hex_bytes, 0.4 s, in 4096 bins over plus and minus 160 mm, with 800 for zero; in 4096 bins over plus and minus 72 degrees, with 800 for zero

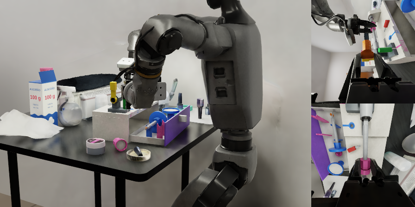R -75 213 1196, -8 99 -10, -94 -5 35, 22. L -80 173 1043, -28 2 96, 0 100 -2, 28. Camera 340, 0 21 98, 100 -1 0

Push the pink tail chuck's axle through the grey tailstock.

7AF7F37F48017FD807FFF800800800800800800FFF
